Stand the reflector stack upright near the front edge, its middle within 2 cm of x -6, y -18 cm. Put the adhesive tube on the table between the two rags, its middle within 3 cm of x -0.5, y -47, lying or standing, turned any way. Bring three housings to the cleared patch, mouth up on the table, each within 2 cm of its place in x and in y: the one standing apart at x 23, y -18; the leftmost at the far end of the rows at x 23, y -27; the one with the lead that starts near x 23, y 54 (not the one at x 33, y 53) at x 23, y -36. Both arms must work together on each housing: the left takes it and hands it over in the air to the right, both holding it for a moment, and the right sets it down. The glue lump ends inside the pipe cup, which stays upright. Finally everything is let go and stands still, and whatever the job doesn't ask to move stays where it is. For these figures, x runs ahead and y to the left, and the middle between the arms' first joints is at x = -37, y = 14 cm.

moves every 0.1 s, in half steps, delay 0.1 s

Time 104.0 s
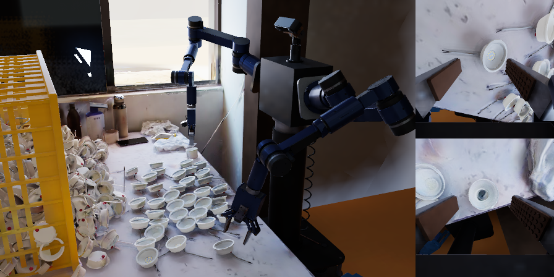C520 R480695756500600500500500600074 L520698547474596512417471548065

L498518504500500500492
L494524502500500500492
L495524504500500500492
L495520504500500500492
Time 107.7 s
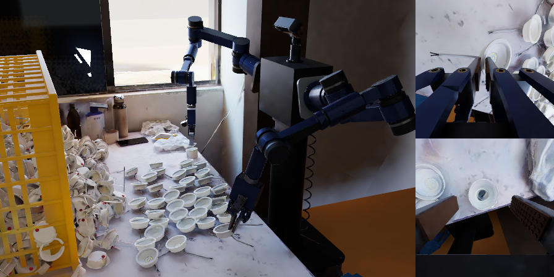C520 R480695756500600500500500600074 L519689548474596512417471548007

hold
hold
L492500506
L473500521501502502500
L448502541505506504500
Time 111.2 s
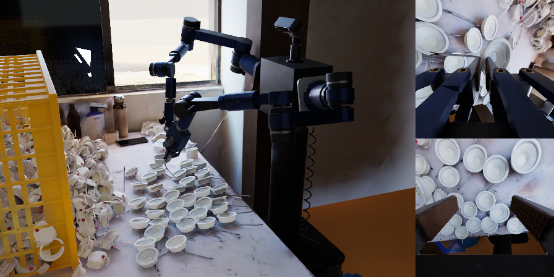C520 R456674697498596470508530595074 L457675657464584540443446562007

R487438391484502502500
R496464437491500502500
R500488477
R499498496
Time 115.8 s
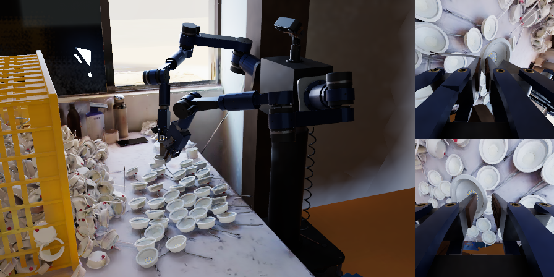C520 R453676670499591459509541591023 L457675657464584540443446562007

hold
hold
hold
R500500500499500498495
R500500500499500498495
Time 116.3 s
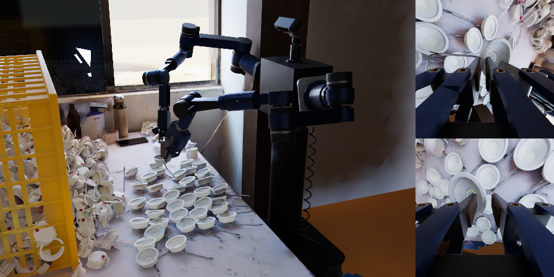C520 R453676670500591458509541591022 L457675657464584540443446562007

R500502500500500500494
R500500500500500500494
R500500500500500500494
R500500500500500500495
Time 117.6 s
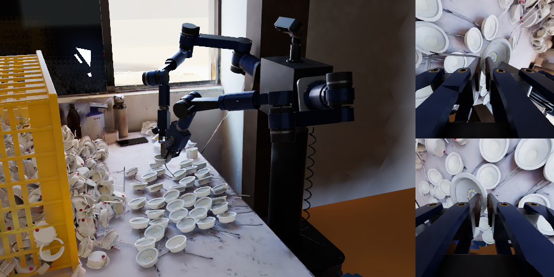C520 R453676669500591458510542590009 L457675657464584540443446562007

L500500500501500502514
L500500500501500502512
L500502500500500500509
hold
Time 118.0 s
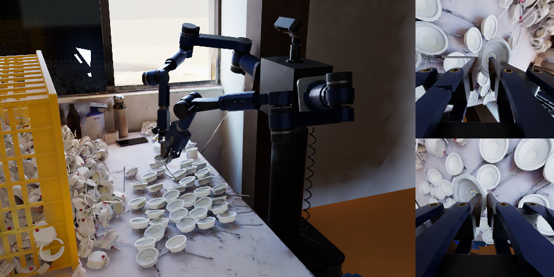C520 R453676669500591458510542590008 L457675657464584540444446562017

hold
hold
L505490496
L508480491
L509476488
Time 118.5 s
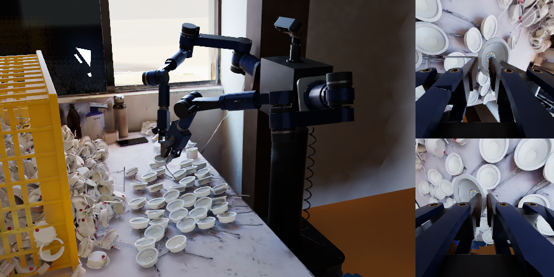C520 R453676669500591458510542590008 L458673657464584540444446562017

L509476488
L507484492
L507484492
L507478489
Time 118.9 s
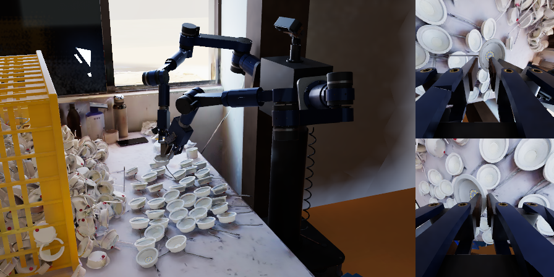C520 R453676669500591458510542590007 L460669655463584540444446563017

L509476488
L509476488
L505486494
L500496497500500500540
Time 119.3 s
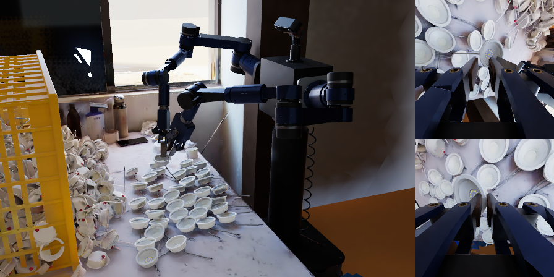C520 R453676669500591458510542590007 L461664653463584540444446562017

L500500500500500500540
L500500500500500500540
L500500500500500500528
L500498500500500500516
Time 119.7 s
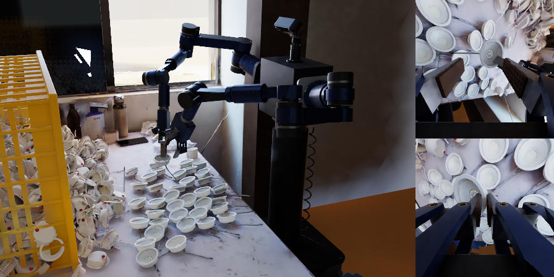C520 R453676669500591458510542590007 L462664653464584540444446562064

L500500500500500500507
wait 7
R497502502
R487508513500508500500
R474516528500516500500
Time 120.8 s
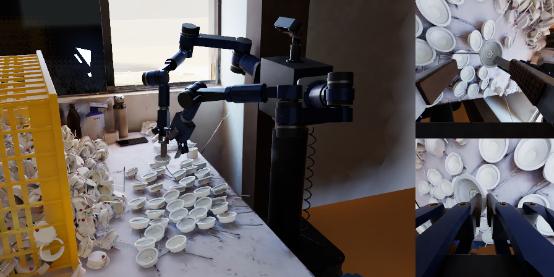C520 R452677670500591458511542590007 L462664653464584540444446562074

R462522542500522500500
R452528552501528502500
R445530563501532502500
R444532574498536501500
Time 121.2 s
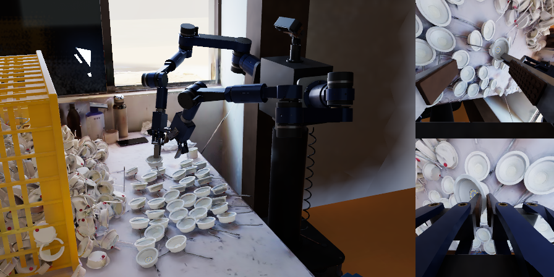C520 R443682679491591459527542587007 L462664653464584540444446562074

R443532583497538502500
R444532587496538501500
R447530592493540501500
R452528595494540502500
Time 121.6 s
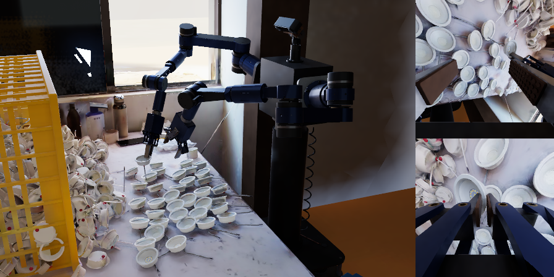C520 R431688697479589460551545573007 L462664653464584540444446562074

R460526592493538501500
R468520589490536500500
R474516586490534503500
R480514579490530503500
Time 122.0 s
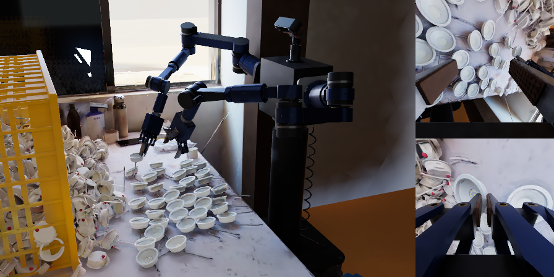C520 R423693716466586462569550552007 L462664653464584540444446562074

R487510571490528500500
R492508565492524499500
R496504554492518499500
R499502541492516499500
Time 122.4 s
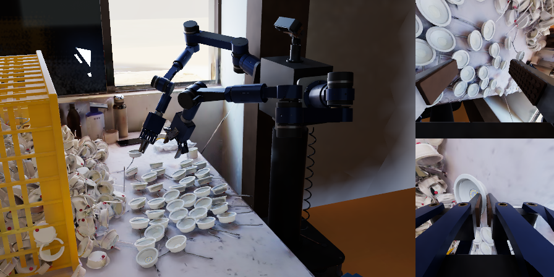C520 R420695730458583463577554533007 L462664653464584540444446562074

R501502530494512499500
R501502517
R499502506
hold
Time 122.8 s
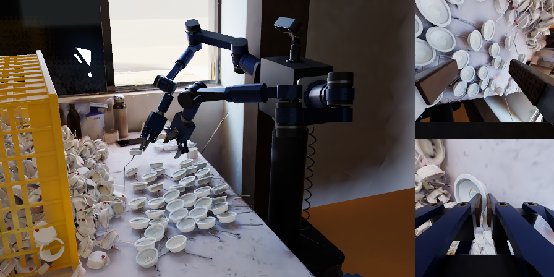C520 R420695735456582463580555526007 L462664653464584540444446562074

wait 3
R500512500
R500524500
R500528503
R501528502
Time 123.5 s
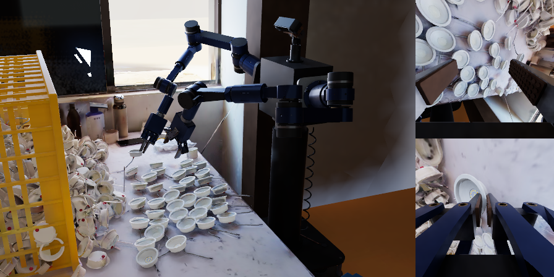C520 R420698736456582463580555526007 L462664653464584540444446562074

R502528499
R502528499
R500520500
R501520502
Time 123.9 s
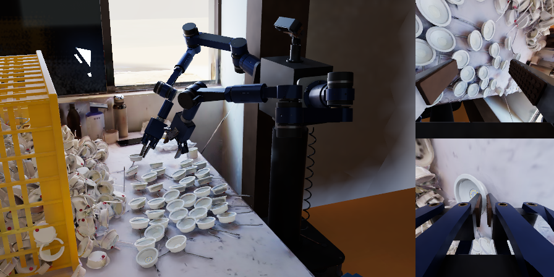C520 R420704736456582463580555526007 L462664653464584540444446562074

R501526502
R502518499
R500504500
R500500500500500500514
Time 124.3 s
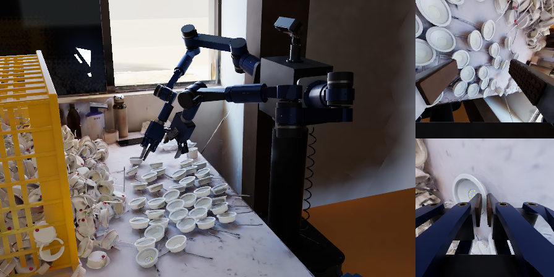C520 R419707736456581462580555526007 L462664653464584540444446562074

R500500500500500500509
R500500500500500500505
hold
hold
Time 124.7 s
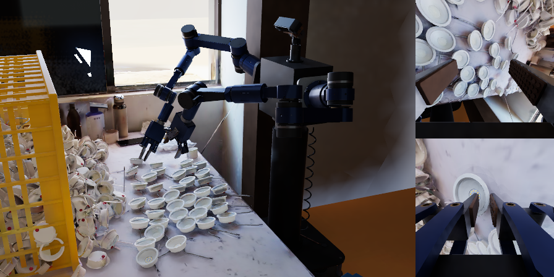C520 R419708736456582462580555526017 L462664653464584540444446562074

hold
R505490504
R508478507
R508474507
R508474507
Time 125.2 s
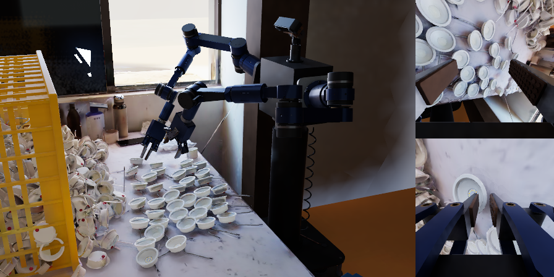C520 R421706737456582463580554526017 L462664653464584540444446562074

R505478506
R502478503
R501474502
R500472500
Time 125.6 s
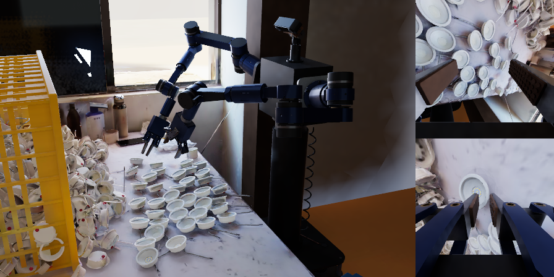C520 R423701738456582463580554526017 L462664653464584540444446562074

R498470501
R498474501
R499488498498500501540
R499498498498500501540
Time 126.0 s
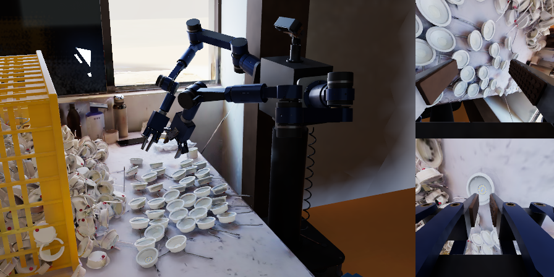C520 R422696738456582463580554526022 L462664653464584540444446562074

R500500500500500500540
R500500500500500500529
R500500500500500500516
R500500500500500500507
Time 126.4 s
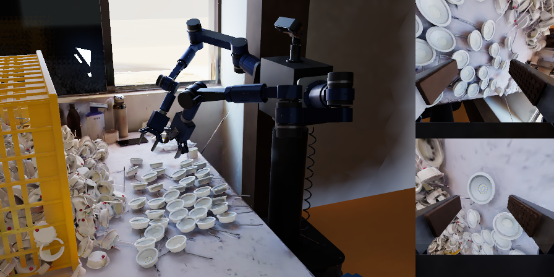C520 R422695738456582462580555526071 L462664653464584540444446562074

hold
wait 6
L498508474500494497500
L492530402498478491500
L494560317495460486500
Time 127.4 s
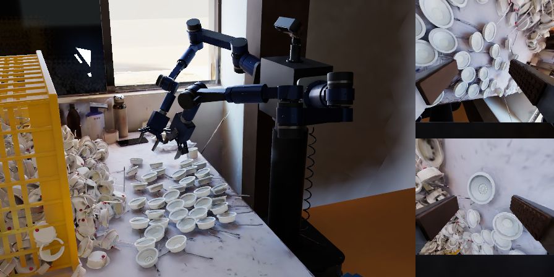C520 R422695738456582462580555526074 L461665648463585539440447560074

L512582248494448482500
L545594209490440477500
L577590205487438477500
L599576233488444479500
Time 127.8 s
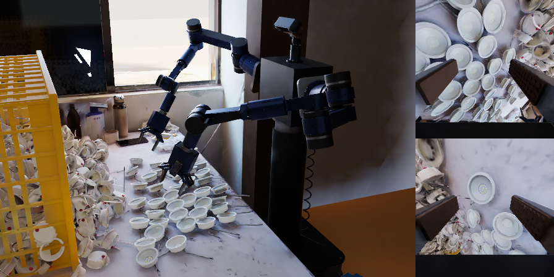C520 R422695738456582462580555526074 L467683593464592518414460533074

L598554287489456483500
L566530367493472491500
L528512451496490495500
L507502492
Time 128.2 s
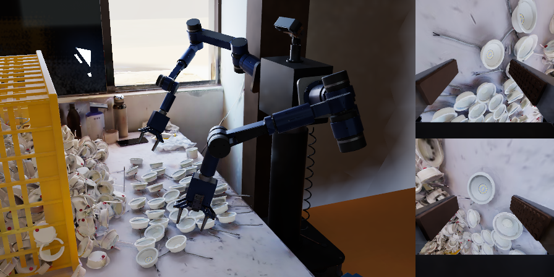C520 R422695738456582462580555526074 L484693554472596503405472510074

hold
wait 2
L496512501503500500495
L491522502504500499495
L491528502504500499495
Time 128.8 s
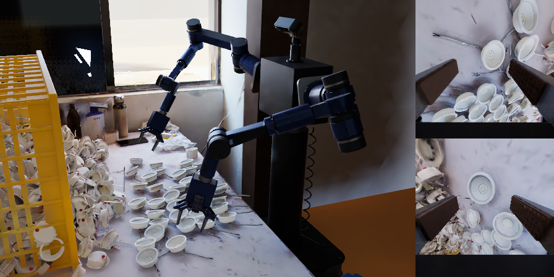C520 R422695738456582462580555526074 L483694554472596504405472510072

L491526502503500500492
L494526502503500500492
L492526503503500500492
L494526502502500499492
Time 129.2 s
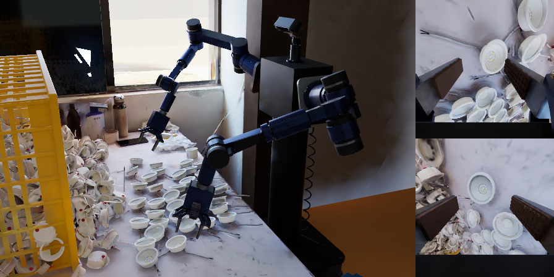C520 R422695738456582462580555526074 L481700555472596506405471509062

L495524504502500499492
L495520504500500500492
L498512501500500500492
L498504501500500500492
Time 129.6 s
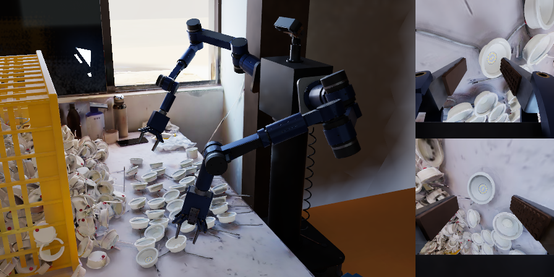C520 R422695738456582462580555526074 L480704555472596507405471509051

L500500500500500500492
L500500500500500500492
L500500500500500500492
L500500500500500500492
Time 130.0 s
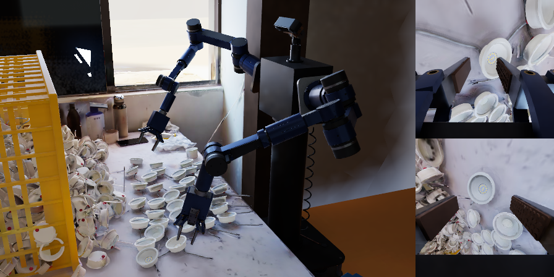C520 R422695738456582462580555526074 L480705555472596507405471509040

L500500500500500500492
L500500500500500500492
L500500500500500500492
L500500500500500500492
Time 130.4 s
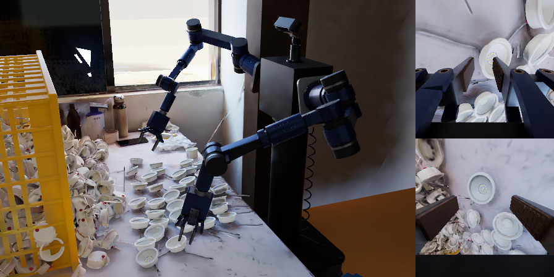C520 R422695738456582462580555526074 L480705555472596507405471509028

L500500500500500500492
L500500500500500500492
L500500500500500500492
L500500500500500500492
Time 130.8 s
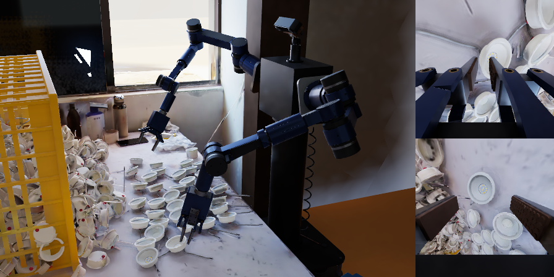C520 R422695738456582462580555526074 L480705555472596507405471509017

L500500500500500500494
L500500500500500500495
L500500500500500500495
L500500500500500500495
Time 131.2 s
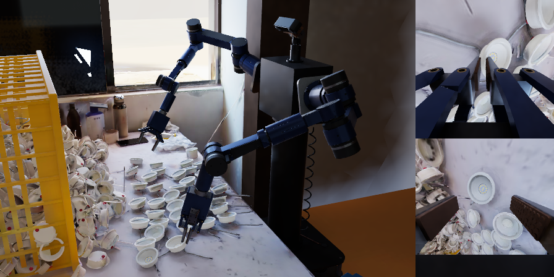C520 R422695738456582462580555526074 L480705555472596507405471509007

L500500500500500500495
L500500500500500500495
L500488500500500500506
L500476500
L499472498
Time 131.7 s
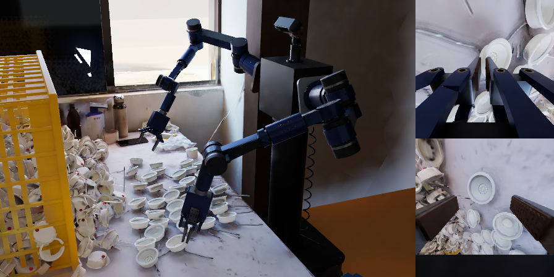C520 R422695738456582462580555526074 L480703555472596507404472509007

L499480498
L500478500
L500474500
L497472500
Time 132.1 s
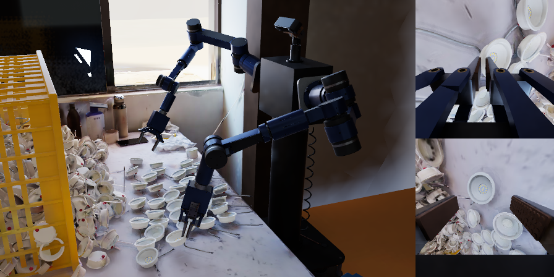C520 R422695738456582462580555526074 L480698555472596507404472509007

L498472501
L500472500
L499472498
L497472500
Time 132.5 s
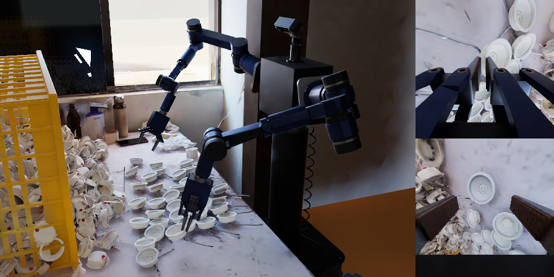C520 R422695738456582462580555526074 L480692555472596507405472509007

L498478501
L500490500
hold
hold
